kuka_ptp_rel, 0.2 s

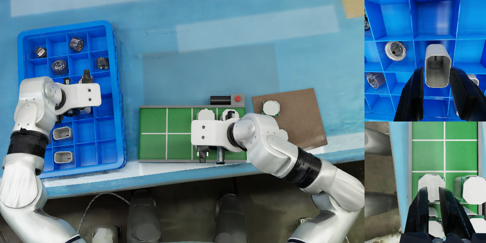R joints -69 -52 54 -18 32 58 56, 262 -38 100, -1 49 -87, 100 1 0, 14. L joints -79 64 -82 41 -18 6 -70, 346 269 79, 10 -6 -99, -99 -13 -9, 27. Camera 159 -10 859, 19 4 -98, 2 -100 -3

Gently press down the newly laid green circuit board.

R: PTP_REL {A1 1.26, A2 -0.11, A3 0.30, A4 -0.26, A5 -0.20, A6 -0.69, A7 -0.87}
R: GRIP(12.9)
L: PTP_REL {A1 -2.98, A2 1.53, A3 -0.04, A4 -1.14, A5 0.09, A6 0.78, A7 -2.84}
L: GRIP(18.4)
